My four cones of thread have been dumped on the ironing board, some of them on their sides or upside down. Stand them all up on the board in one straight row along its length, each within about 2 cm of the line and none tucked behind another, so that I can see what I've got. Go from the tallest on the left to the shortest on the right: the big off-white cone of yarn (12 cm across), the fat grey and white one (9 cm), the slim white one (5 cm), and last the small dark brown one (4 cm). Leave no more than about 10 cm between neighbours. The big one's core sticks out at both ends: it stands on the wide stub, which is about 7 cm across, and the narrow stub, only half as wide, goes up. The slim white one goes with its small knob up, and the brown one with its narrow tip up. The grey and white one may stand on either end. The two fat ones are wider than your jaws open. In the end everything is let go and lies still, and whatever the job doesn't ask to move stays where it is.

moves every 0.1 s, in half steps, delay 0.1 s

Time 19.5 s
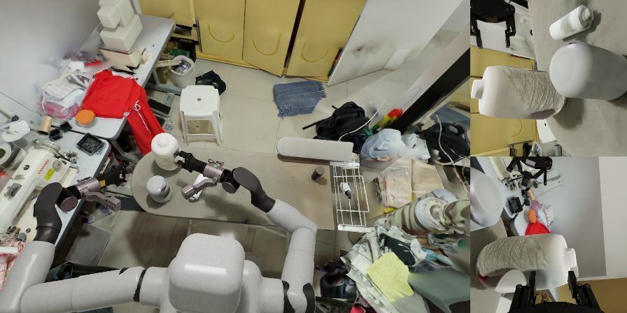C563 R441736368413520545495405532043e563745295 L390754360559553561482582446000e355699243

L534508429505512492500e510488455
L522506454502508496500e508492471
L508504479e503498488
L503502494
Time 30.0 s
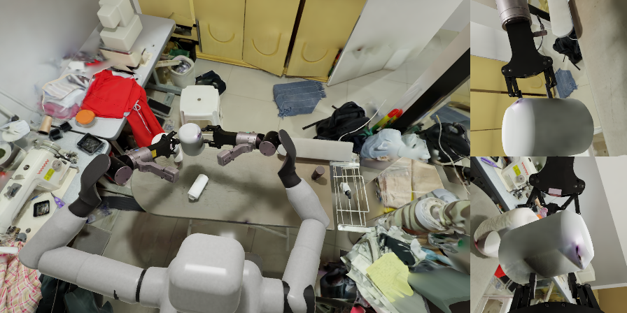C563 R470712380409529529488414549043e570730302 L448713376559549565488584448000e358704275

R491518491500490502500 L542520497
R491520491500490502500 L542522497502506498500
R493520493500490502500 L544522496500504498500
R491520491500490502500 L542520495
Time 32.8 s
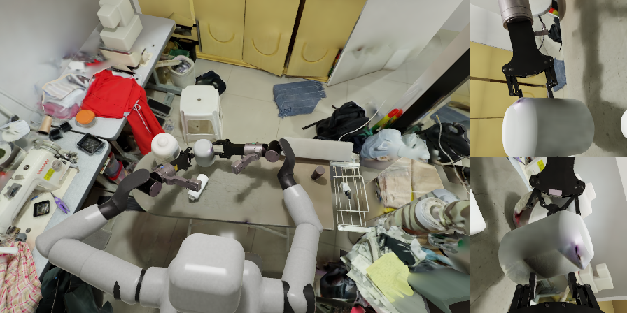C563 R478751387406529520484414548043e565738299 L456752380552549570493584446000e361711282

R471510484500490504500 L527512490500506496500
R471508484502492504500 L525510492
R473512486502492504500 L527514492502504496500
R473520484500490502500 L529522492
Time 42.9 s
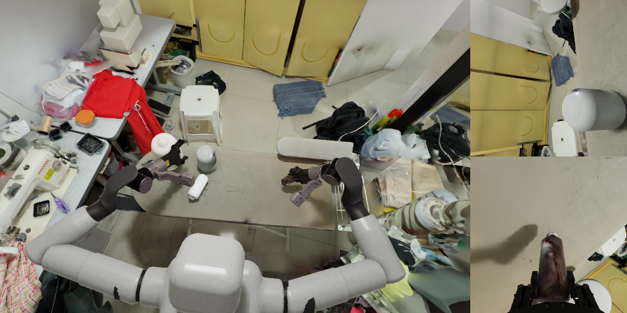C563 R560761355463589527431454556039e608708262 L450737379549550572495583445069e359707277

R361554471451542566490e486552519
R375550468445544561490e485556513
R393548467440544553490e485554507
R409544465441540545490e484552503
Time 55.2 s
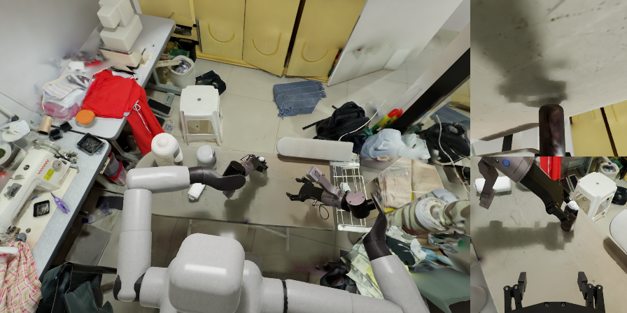C563 R558746339436561547559500580070e610694230 L531766378549570552427500569034e424697325

L500520500
L500512500500500500537
L498510498500500500537
L496508498498500500532
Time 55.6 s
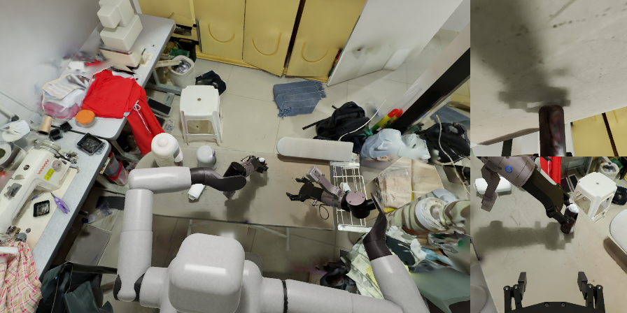C563 R558746339436561547559500580070e610694230 L531768378548571552427500569047e425698325

L498502498498500500513
L483480485
L469458470
L459442467498498504500
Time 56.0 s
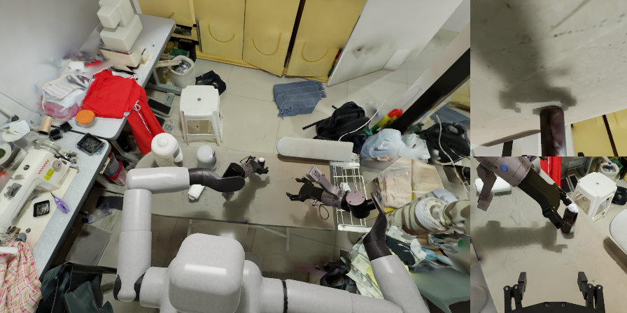C563 R558746339436561547559500580070e610694230 L529767376548571551427500569069e423697325

L451440468497496506500
L442438475495490512500
L434440477492488519500
L465460489495494510500
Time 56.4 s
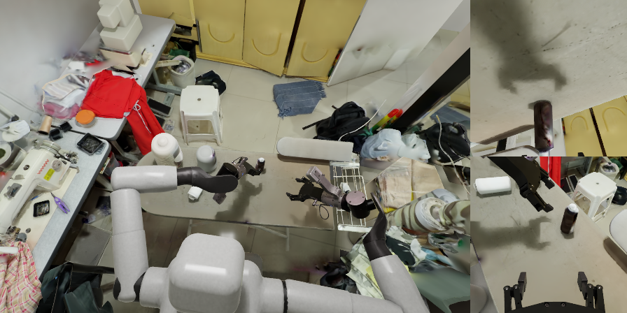C563 R558746339436561547559500580070e610694230 L517756369539577550424497565069e415690323

L492480503
hold
hold
L478508496499498506500e494490497
L418530483494490521500e477466486
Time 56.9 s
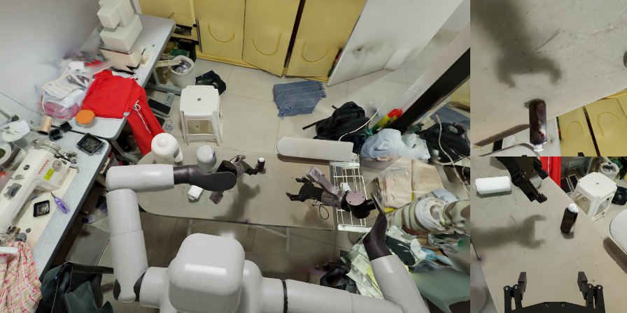C563 R558746339436561547559500580070e610694230 L514753368536579550423495563069e413685322

L347552466487482537500e458440471
L295556453482474546500e444426456
L280546440480470544500e440428449
L306530436481472536500e446440450
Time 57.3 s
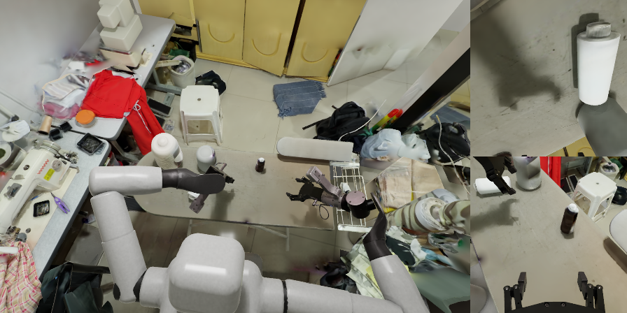C563 R558746339436561547559500580070e610694230 L482763359507590542417482553069e406675316

L374516452488480523500e465462465
L446504480495492510500e487484485
L488500497
hold
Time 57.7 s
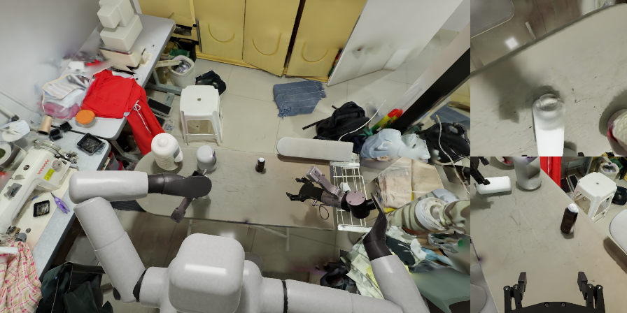C563 R558746339436561547559500580070e610694230 L461766351490593535415474545069e399668310

hold
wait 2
L499520506
L497540514
L497552514
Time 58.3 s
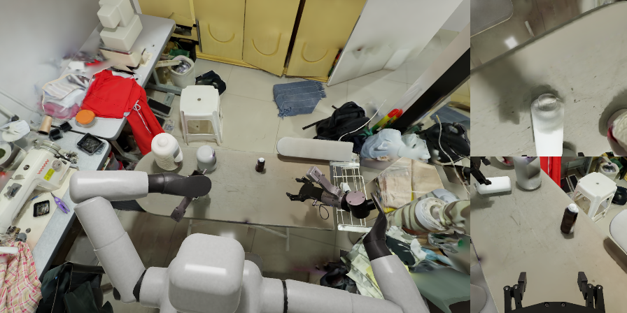C563 R558746339436561547559500580070e610694230 L460768353490593535414474545069e400669311

L497550512498498500500
L497548512
L497542510
L497530506
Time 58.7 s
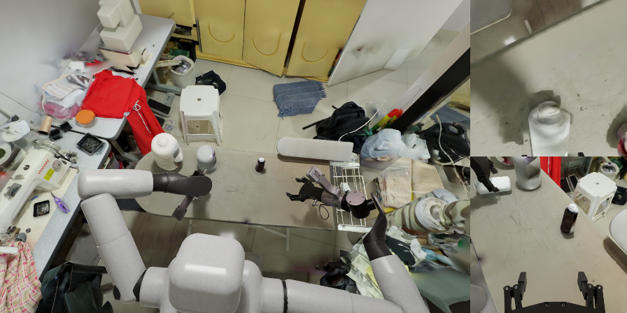C563 R558746339436561547559500580070e610694230 L459777356490593535414474544069e401674314

L498520504
L500514504e495522506
L502510500500500500460e495518506
L502504498500500500460
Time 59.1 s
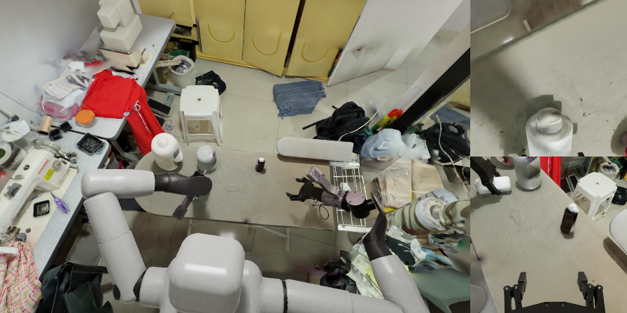C563 R558746339436561547559500580070e610694230 L459781357489593534414474544063e401677316

L502500500500500500460
L502500500500500500460
L504500500500500500460
L502500500500500500460
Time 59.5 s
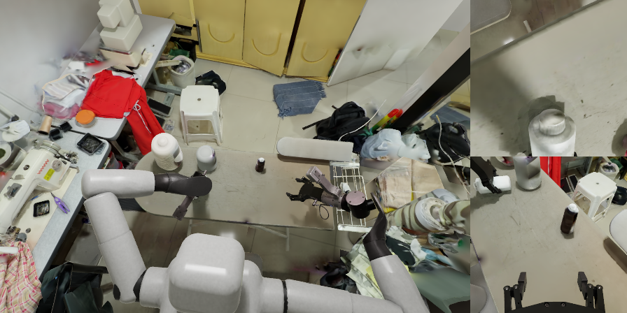C563 R558746339436561547559500580070e610694230 L459781357489593534414474544050e401678316

L502476500
L502456500
L502464504
L502486504
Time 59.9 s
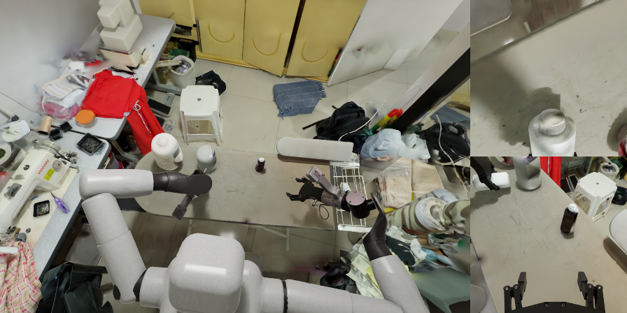C563 R558746339436561547559500580070e610694230 L459777356489593534414474544050e400676315

hold
hold
L510496497499490488490
L520494494498478478490
L524494494498474474490
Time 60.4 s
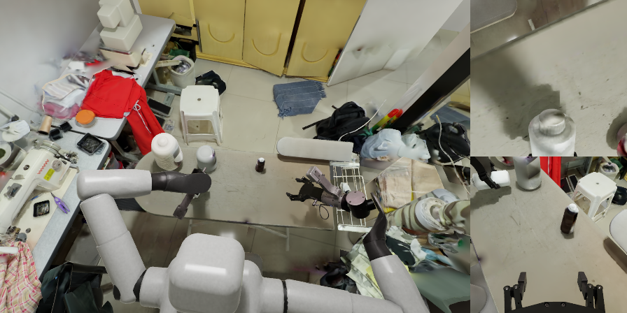C563 R558746339436561547559500580070e610694230 L460776356492594533411479539050e399676314

L526494494498474474490
L524494494496474474490
L526496494496474472490
L526496496496472472490
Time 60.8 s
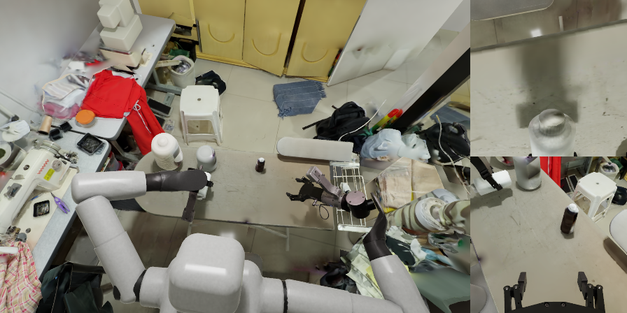C563 R558746339436561547559500580070e610694230 L466774355504595531402497521050e394678313

L526496496496474474490
L526494498496474474490
L524494496496474472490
L524494496496474472490
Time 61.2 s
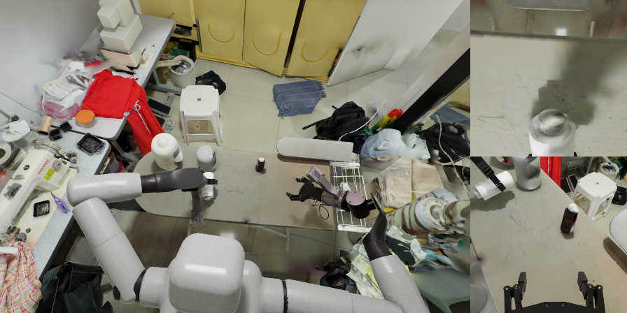C563 R558746339436561547559500580070e610694230 L471773355516594530401516501050e390681312

L526496496496474472490
L526496500496474472490
L524496498496474472490
L524496500496476474490
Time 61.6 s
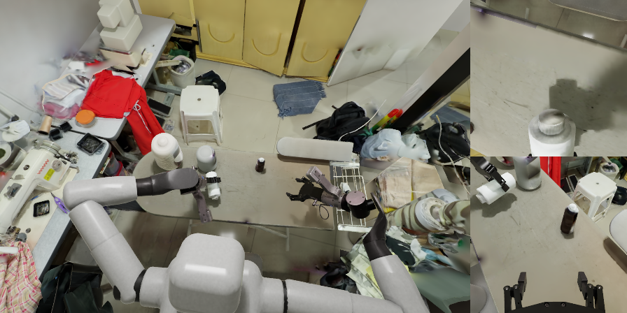C563 R558746339436561547559500580070e610694230 L476772355529590532408536482050e386685310

L526496500494476472490
L526496502494474472490
L524496504496474472490
L524496504496476472490
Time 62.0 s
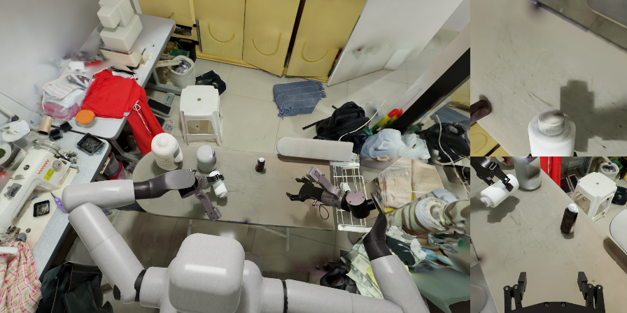C563 R558746339436561547559500580070e610694230 L482771356540585536422552464050e383690309

L524498504494476472490
L525498506494476472490
L525498506494476470490
L523498508494478470490
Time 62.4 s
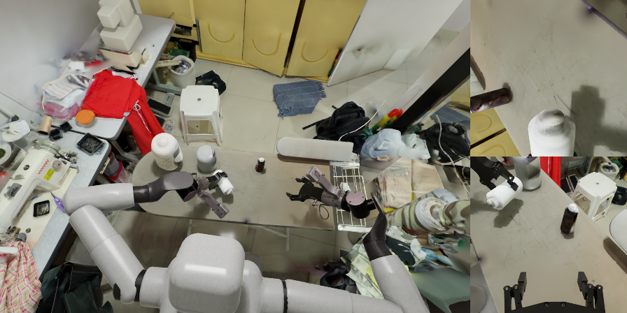C563 R558746339436561547559500580070e610694230 L487770357550577541442564449050e381696309

L523498510492478473490
L523498514492476471490
L521500516494478470490
L520502518492478471490
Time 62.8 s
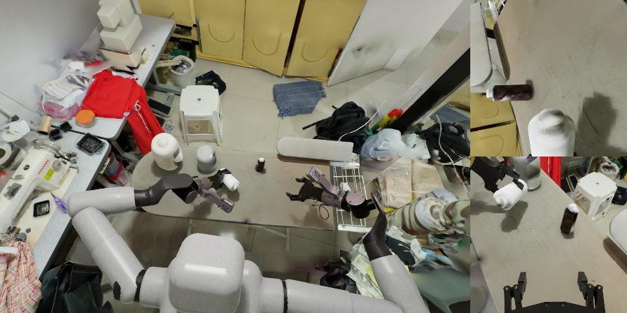C563 R558746339436561547559500580070e610694230 L493768360558567546466571438050e380704308

L520502520490478471490
L518502523490478471490
L518504523490480471490
L520504524490482471490
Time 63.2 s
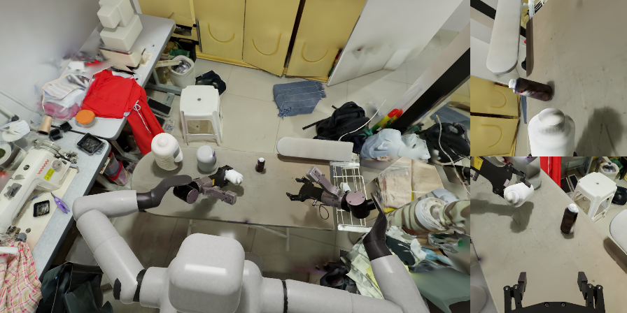C563 R558746339436561547559500580070e610694230 L496768364564557551492571430050e380712307

L520504526487482469490
L516504527487482469490
L514504527485482469490
L512506527485482469490
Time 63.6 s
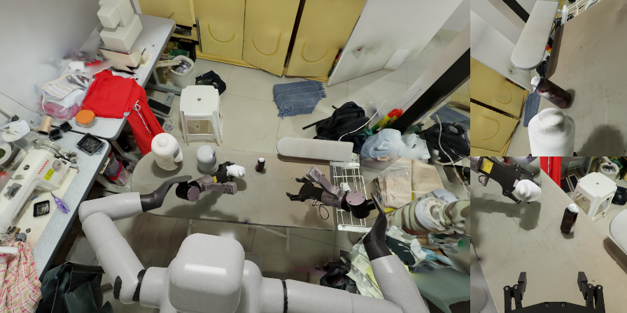C563 R558746339436561547559500580070e610694230 L500769370569547555517563424050e381720307

L510506527486484471490
L508508523484484471490
L508506523484484471490
L506506522484484471490
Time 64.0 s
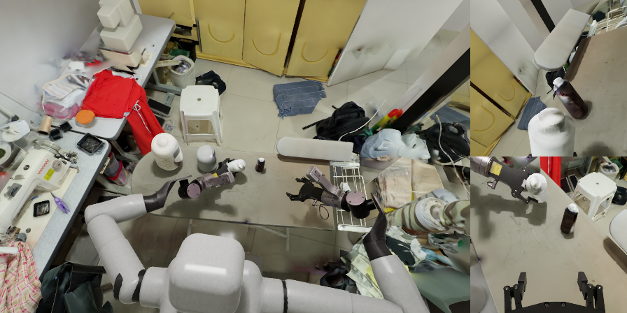C563 R558746339436561547559500580070e610694230 L502769375571539559539548421050e383727305

L505506518484484473490
L503504510489490483490
L503504508488490481490
L503502512484484475490
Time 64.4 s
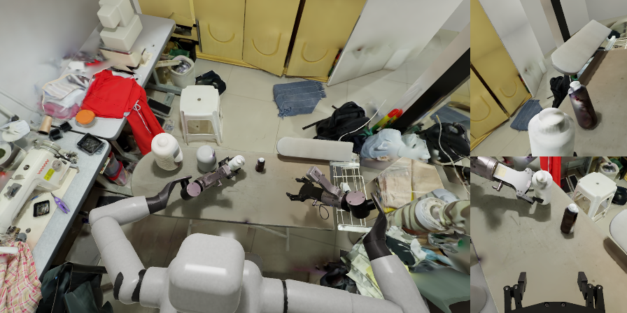C563 R558746339436561547559500580070e610694230 L502770378571533562553532422050e384732304

L503508510482482473490
L503506508482482473490
L500506506482480473490
L502504506482480473490
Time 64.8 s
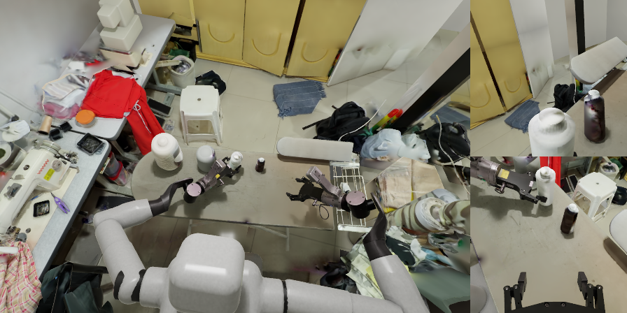C563 R558746339436561547559500580070e610694230 L502771381568528567568511427050e386737302

L504504502489490485490
hold
hold
hold
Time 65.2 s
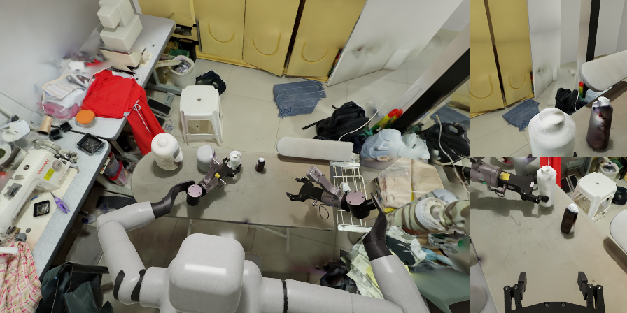C563 R558746339436561547559500580070e610694230 L502772381566527570573500431050e387740301

hold
L502508500
L500520500
L500524498
L502522496
L502512496500500500521
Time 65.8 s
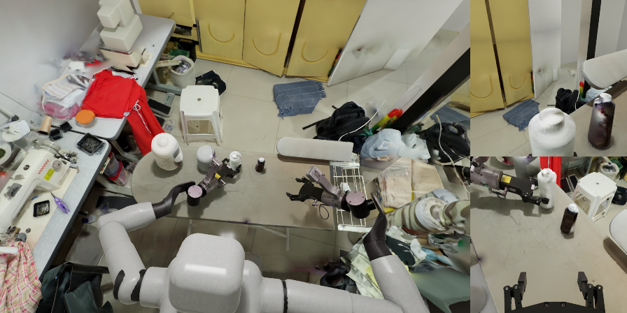C563 R558746339436561547559500580070e610694230 L502774382566526570573499432050e388741301

L502506496500500500521
L500504498500500502518
L500502498500500502506
L495482492
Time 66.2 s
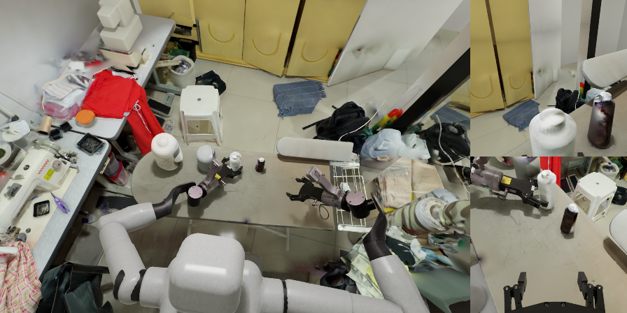C563 R558746339436561547559500580070e610694230 L502775382566526570573499432068e388741301

L491460487
L485448487
L485448487
L489470493
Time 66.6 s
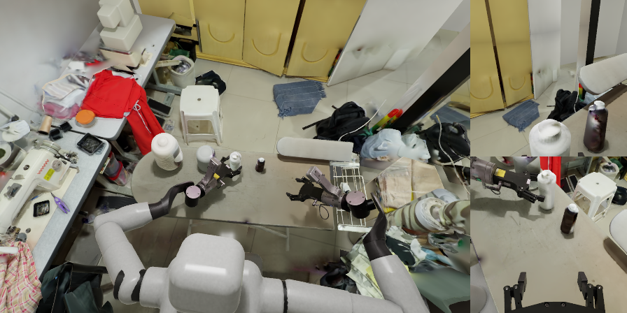C563 R558746339436561547559500580070e610694230 L501768379566526570573499431069e385739300

L496490498
hold
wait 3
L498468500
L498434500
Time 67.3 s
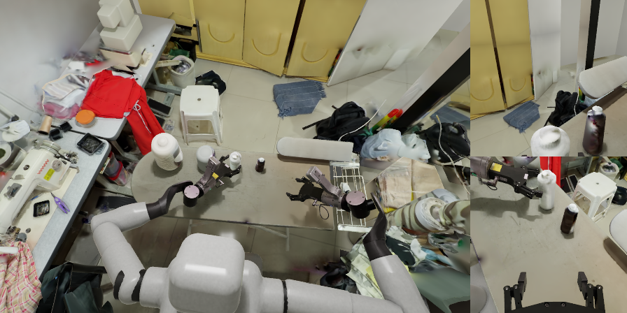C563 R558746339436561547559500580070e610694230 L500764378566527570573499432069e383737300

L500400504
L500392502
L500396502
L500404502
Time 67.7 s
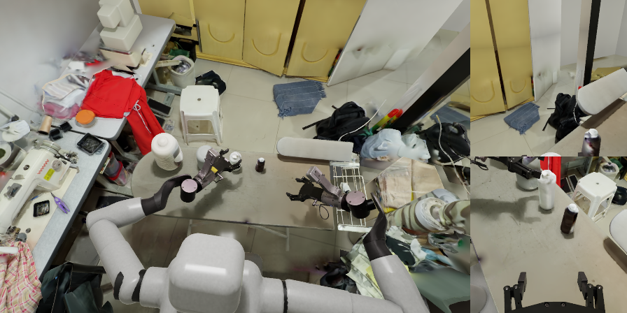C563 R558746339436561547559500580070e610694230 L500747378566527570573499432069e382731302

L500444502
L500478502
hold
hold
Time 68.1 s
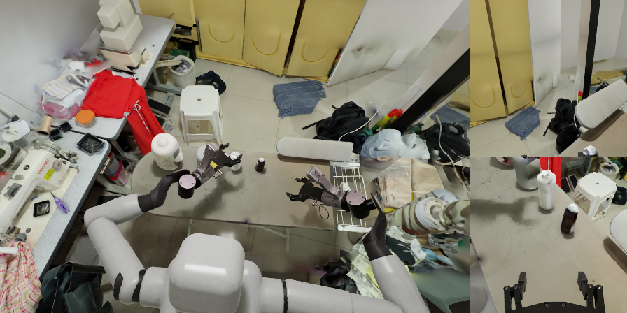C563 R558746339436561547559500580070e610694230 L500737379566526570573500431069e382728304

hold
hold
hold
hold
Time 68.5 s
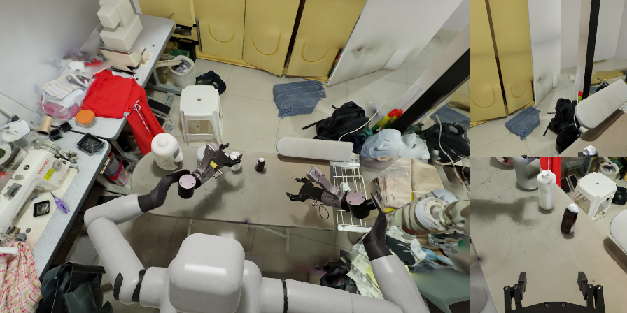C563 R558746339436561547559500580070e610694230 L500737379566526570573500431069e382728304

hold
hold
hold
hold
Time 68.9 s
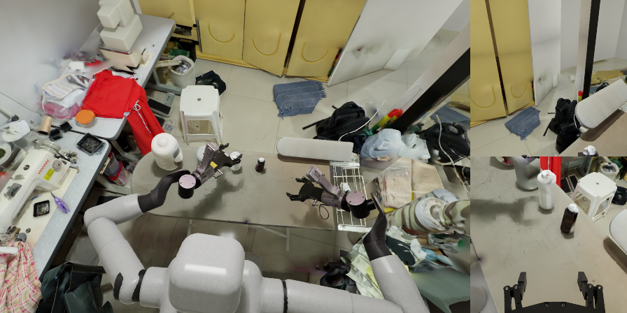C563 R558746339436561547559500580070e610694230 L500737379566526570573500432069e382728304

hold
hold
hold
hold
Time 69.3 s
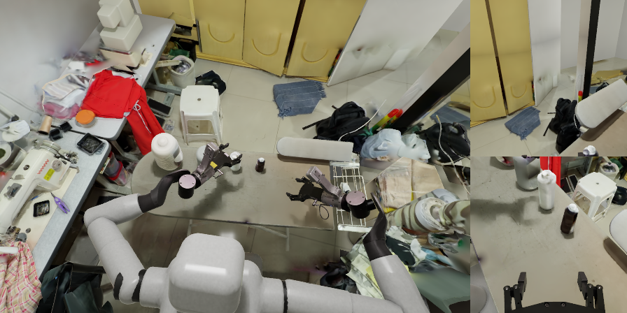C563 R558746339436561547559500580070e610694230 L500737379566526570573500432069e382728304

done
